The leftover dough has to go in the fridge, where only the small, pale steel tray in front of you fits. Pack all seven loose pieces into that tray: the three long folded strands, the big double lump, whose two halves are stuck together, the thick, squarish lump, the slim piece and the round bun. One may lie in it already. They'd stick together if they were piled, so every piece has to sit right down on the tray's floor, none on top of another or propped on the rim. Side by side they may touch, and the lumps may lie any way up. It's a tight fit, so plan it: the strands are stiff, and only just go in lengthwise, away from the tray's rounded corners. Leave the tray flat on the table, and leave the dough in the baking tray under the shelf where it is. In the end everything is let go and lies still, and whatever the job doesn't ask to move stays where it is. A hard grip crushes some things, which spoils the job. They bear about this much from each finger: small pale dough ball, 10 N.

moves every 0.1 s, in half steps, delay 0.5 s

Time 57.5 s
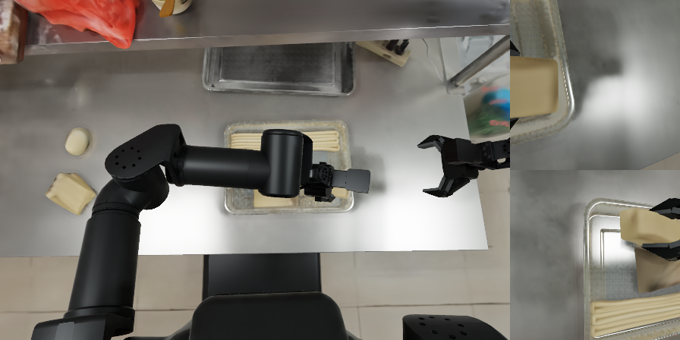C578 R597687288450586500501500600106e629603210 L548703278549587497483506402043e444633272

hold
L500500496
hold
hold
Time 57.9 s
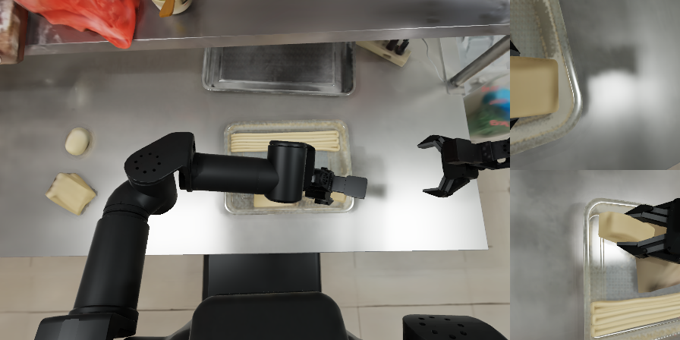C578 R597687288450586500501500600106e629603210 L549714277547588495478506403043e447637270

L498526496500500502490
L498552498500502504490
L496556496
L498542498
L500522498500500500514e501522488
L500508498500500500513e499518490
L500502498498498500511
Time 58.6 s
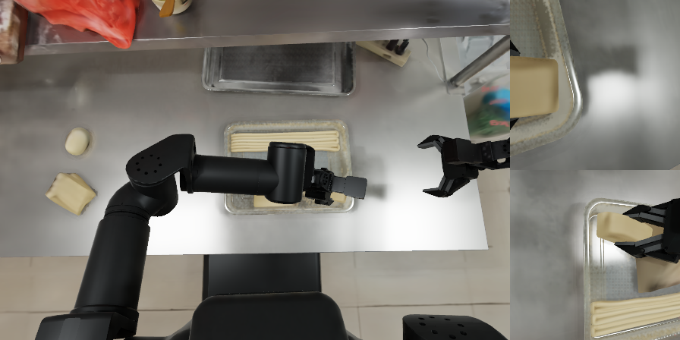C578 R597687288450586500501500600106e629603210 L549717277547588494478506403043e447639270

hold
hold
hold
hold
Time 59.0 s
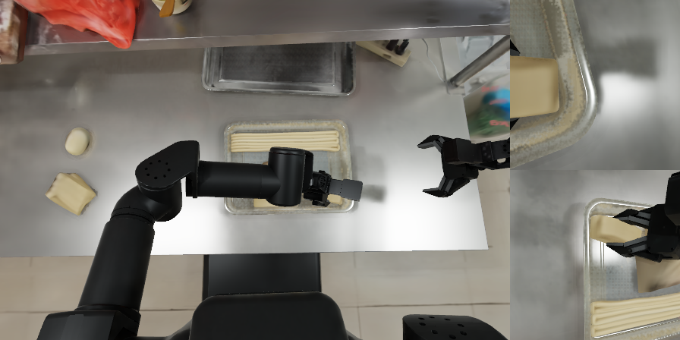C578 R597687288450586500501500600106e629603210 L549723277546589494477505403048e449642268

L500472500
L500442500
L488404503502494498500
L470390504502486496500
L432404505502470496505e425522488
L400424501500456496505e410558461
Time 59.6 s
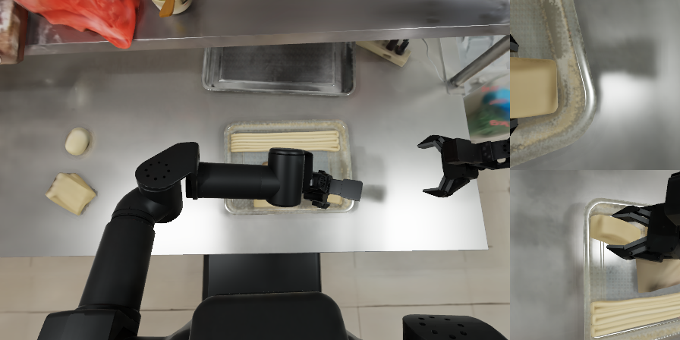C578 R597687288450586500501500600106e629603210 L549723276546589493478504403054e448643267

L376456490494448494508
L372472492496444492505
L366492491494442492507
L364498491494442492505
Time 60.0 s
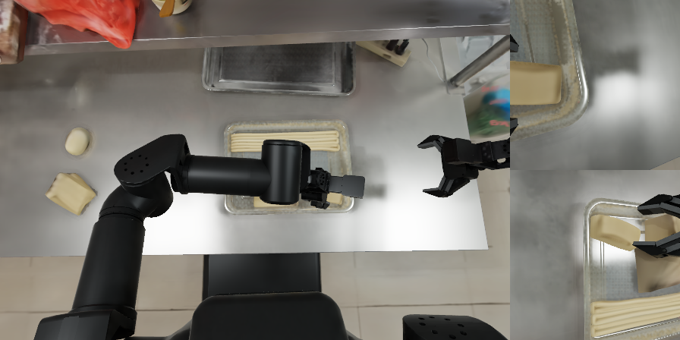C578 R597687288450586500501500600106e629603210 L543706276546589498487504401055e441641268

L356504495496440496508e371506401
L360504491496440494505e355470405
L354504493500442498507
L356504489500444498505
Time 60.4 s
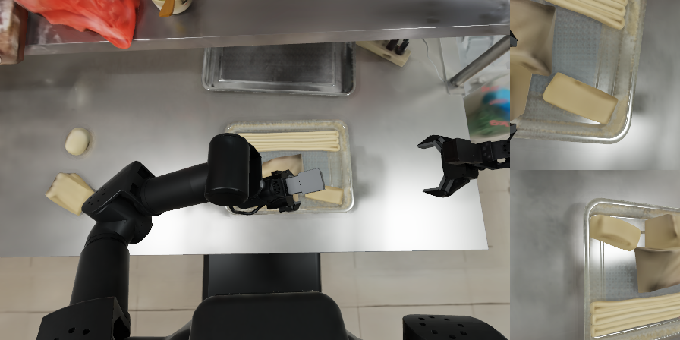C578 R597687288450586500501500600106e629603210 L517698276546588515525503403063e422655254

L356504487498444496507
L356504487500442496505
L357506485500442498508
L357508481498444498506
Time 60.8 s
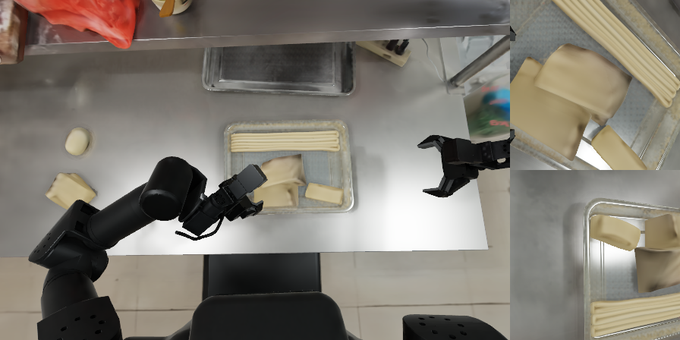C578 R597687288450586500501500600106e629603210 L488698275540586532564499423072e397656232

L355510479498446500507
L349510478498442500505e502276584
L325510477500434500507e517328555
L305506478502428502505e519378521
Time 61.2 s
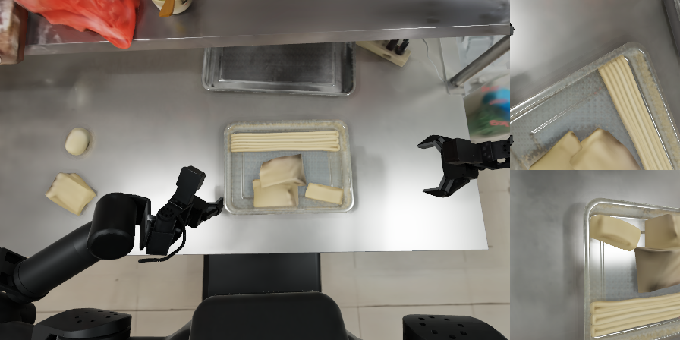C578 R597687288450586500501500600106e629603210 L459697275526584547590496457080e376637212

L309504480502430502507e514422497
L337506484500438502505
L354502491502442500508
L356500493506444500505
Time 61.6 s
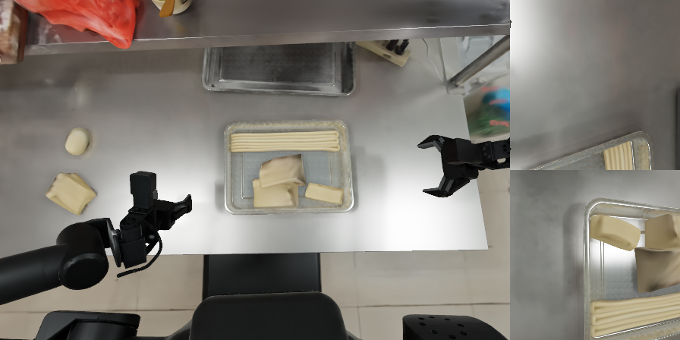C578 R597687288450586500501500600106e629603210 L435698274511583554599492491088e368601215

L356504497506444502507
L358510499504446502505
L373526514506456500506
L385538522506462502500
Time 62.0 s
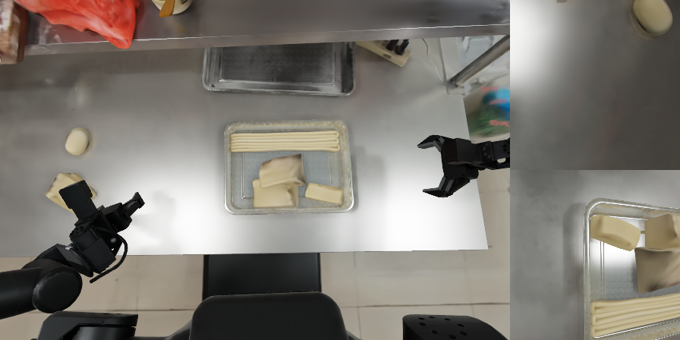C578 R597687288450586500501500600106e629603210 L400699270485583553592492539096e370585216

L423542526504478502500
L454540530504492500500
L479524517
L494508506
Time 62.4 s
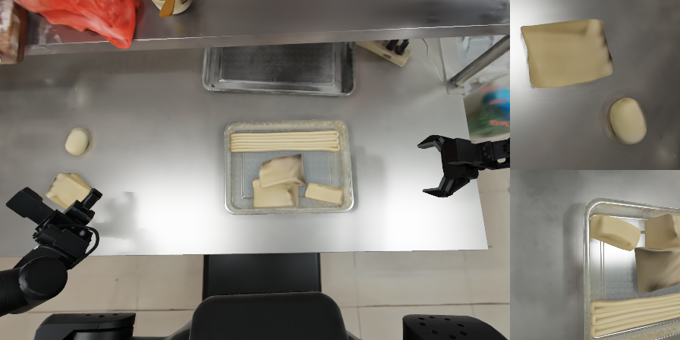C578 R597687288450586500501500600106e629603210 L370702269465582545569491571104e370585212

hold
hold
hold
hold
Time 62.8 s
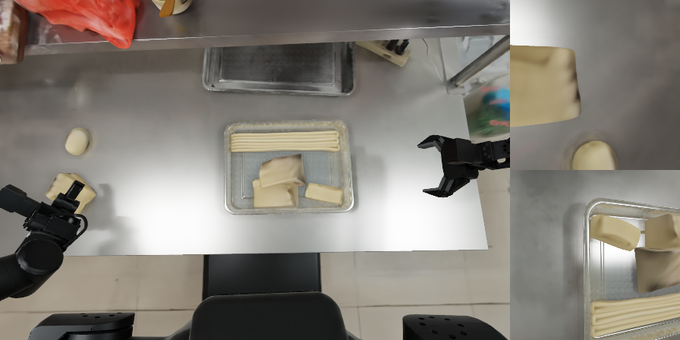C578 R597687288450586500501500600106e629603210 L356710273458581542559489580106e368594210

L488520509
L475538519
L469550524
L469554528
L475544521
L481530515
L490514509498500502460
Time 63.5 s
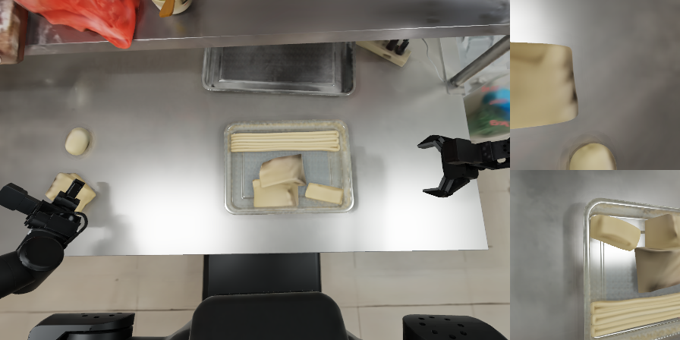C578 R597687288450586500501500600106e629603210 L354713275459581542559489580106e367598210

L498502504500500500460
L502494504502500500460
L502494498500500500460
L502496498500500500460
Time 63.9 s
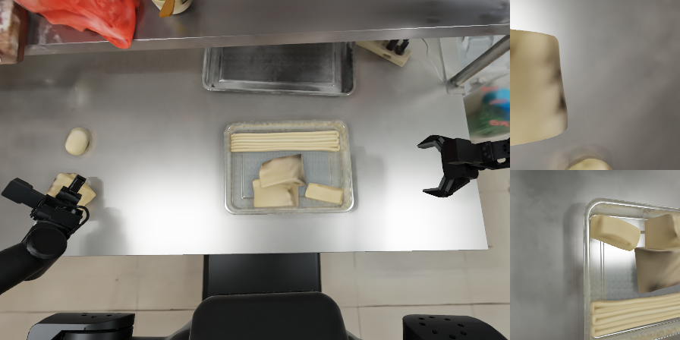C578 R597687288450586500501500600106e629603210 L349723280459581542559489580106e367609209

L500496500500500500460
L498496502500500500460
L498496502
L500496502
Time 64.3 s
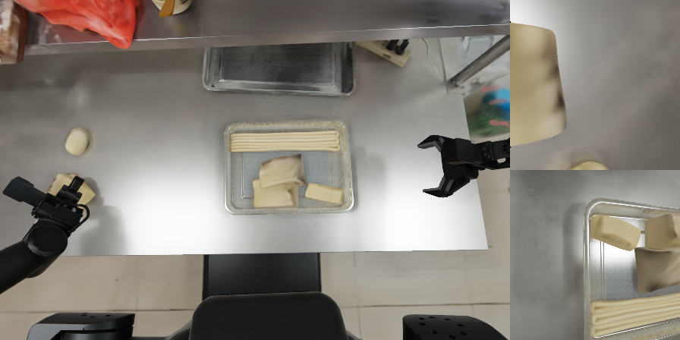C578 R597687288450586500501500600106e629603210 L349724280458581542559489580081e367611208

L500496502
hold
L498498502
hold
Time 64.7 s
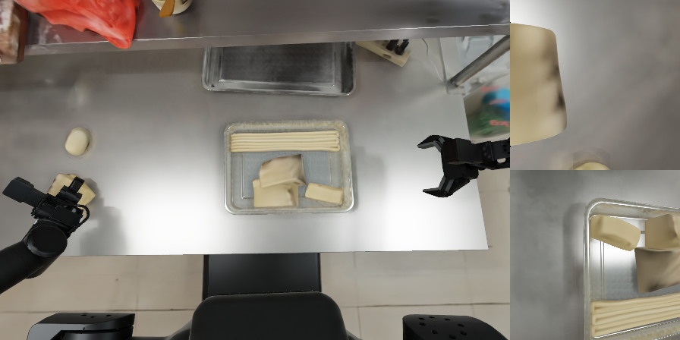C578 R597687288450586500501500600106e629603210 L349724280459581541559490580080e367610209

hold
L500476502
L500456502
L512420507502506502490
L524398505502508500490
L556394509500520500490
L584400510500530500490
L616430512500538498490
L628454512500542500490
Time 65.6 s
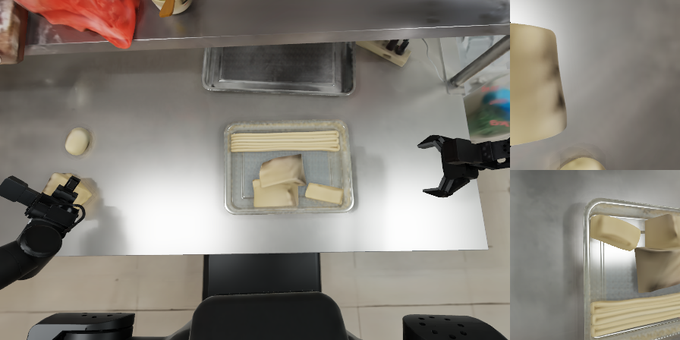C578 R597687288450586500501500600106e629603210 L349717280458581541559490580080e367603209

L640480511498546500490
L640492511498546500490
L640500511498546498490
L642504511500546498490
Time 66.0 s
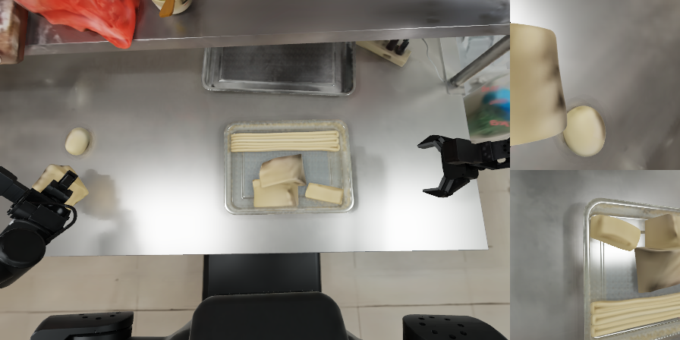C578 R597687288450586500501500600106e629603210 L359699281464581546569490572080e370583211

L642504511500546498490e486546509
L644502511498546496490
L643498517500546498490
L643496517502546498490
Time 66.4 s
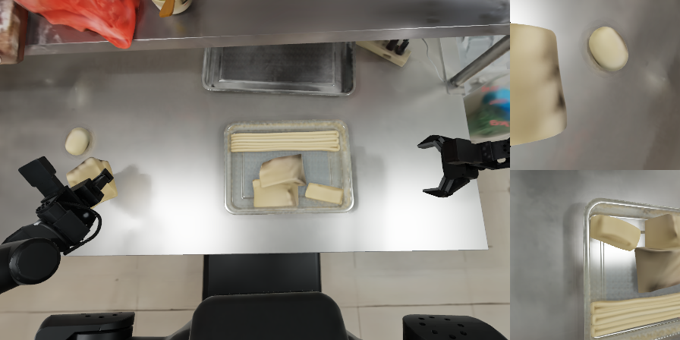C578 R597687288450586500501500600106e629603210 L389692284482581556590491542080e372579214

L636498513500542494490
L581494514502524496490
L561492519504518498490e519672447
L559492517504518498490e529638479
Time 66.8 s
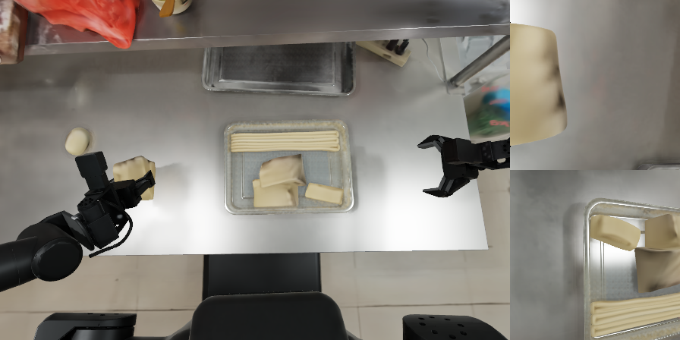C578 R597687288450586500501500600106e629603210 L418693286502581558599491510080e370589215

L603486521504530494490
L623490522504540498490
L647490521502548496490
L643488525504546498490
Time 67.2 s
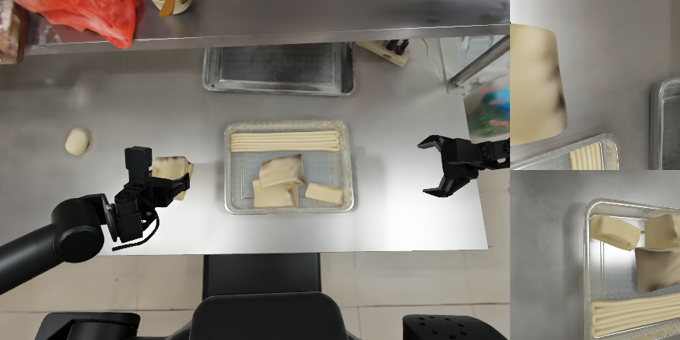C578 R597687288450586500501500600106e629603210 L440694287517582554598491483080e369616211

L643490521504546498490
L645492517502546498490
L643492515500548498490
L643492515500548498490
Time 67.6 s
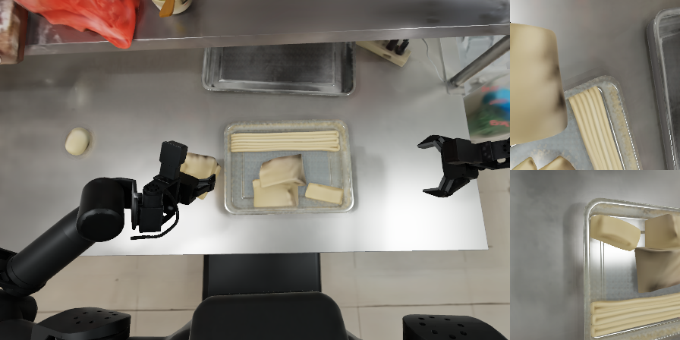C578 R597687288450586500501500600106e629603210 L457694289528582550593490464080e377641213

L641492515502546500490
L642492513502546500490
L642494511502548500490e593446595
L640498511502548500490e596430589
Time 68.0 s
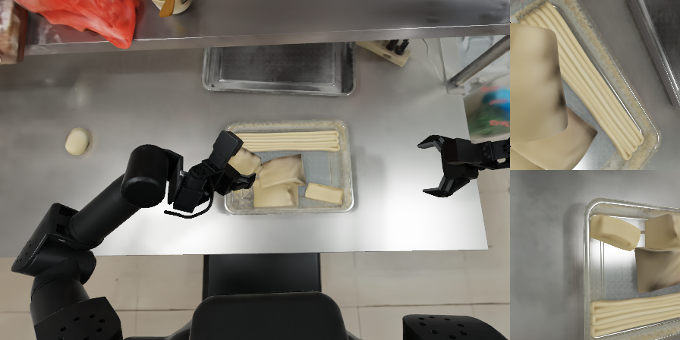C578 R597687288450586500501500600106e629603210 L489694293546581536573490432080e398655236

L632516513502546502490
L626536510502544502490
L594566507502532504490
L566586505502522504490
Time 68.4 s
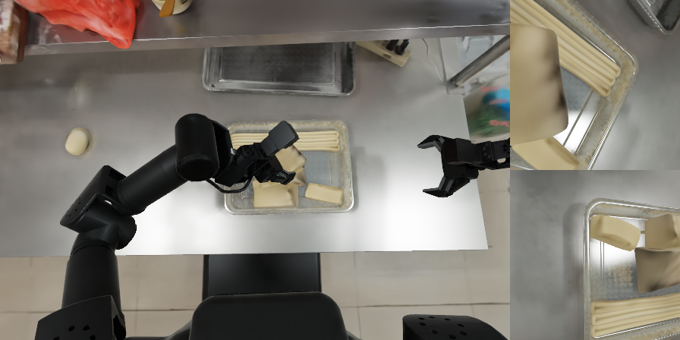C578 R597687288450586500501500600106e629603210 L514693295555581521549489414080e416655253

L532582500500512502490
L512564497
L504536496
L504512492
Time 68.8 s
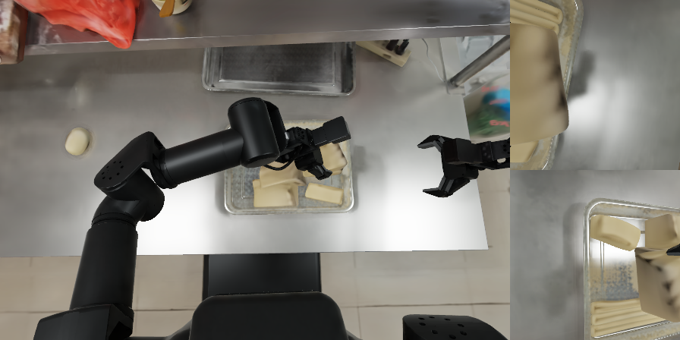C578 R597687288450586500501500600106e629603210 L543696297560580502518489402080e437642268

L508496494
L508496494
L508496494
L508496494
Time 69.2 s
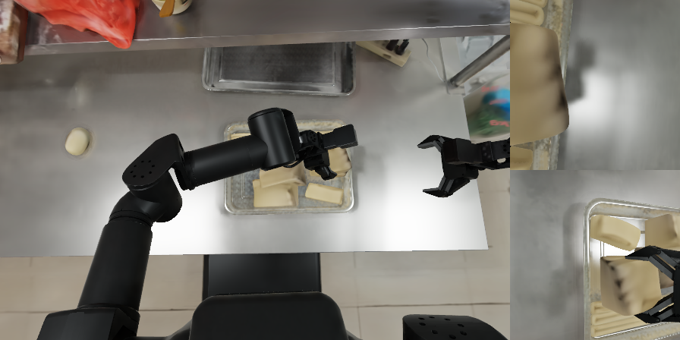C578 R597687288450586500501500600106e629603210 L551712299559581497508491401080e447643267

L504498496
hold
hold
L502522500
L500546500498500502490
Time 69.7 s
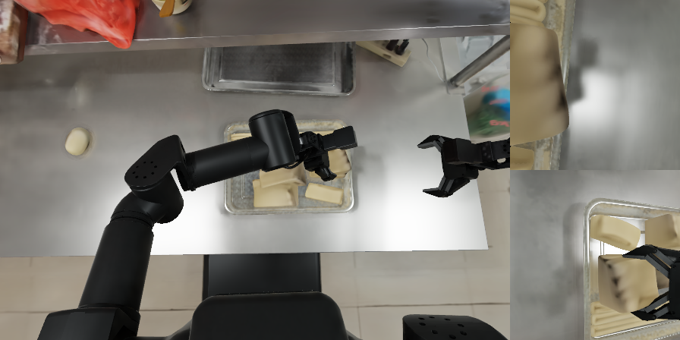C578 R597687288450586500501500600106e629603210 L551713298559581497508490401080e447643267

L494552498
L496540498
L500522500500500500515
L498512498500500502515
L498506500500500502513
L496506500
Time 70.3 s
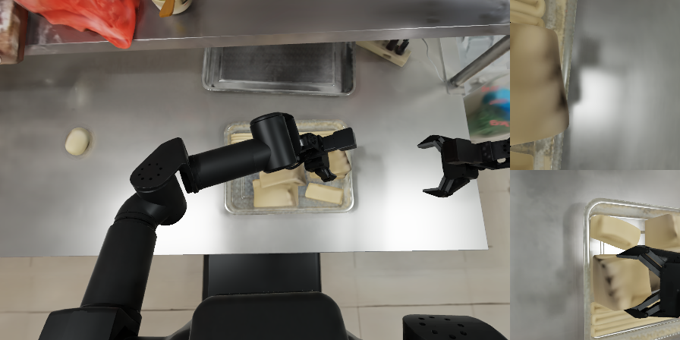C578 R597687288450586500501500600106e629603210 L552717298559581496508490401080e449645266

L492506502
L492506502
L494506502
L494506502
